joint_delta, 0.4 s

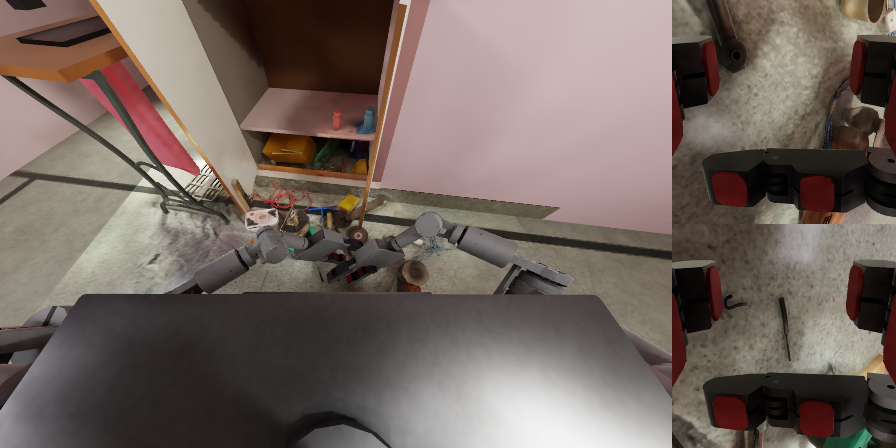R joints 134 -77 20 68 85 -59 25, 382 -16 99, -19 64 -74, -14 73 67, 106. L joints -100 -94 144 -83 -23 52 -61, 501 -78 99, 19 -66 -73, 10 -72 68, 106. Torso joints 10. Base. Camera 139 1 931, 54 0 -84, 0 -100 0

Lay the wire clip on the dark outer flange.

R500500500500500500500499 B485512500
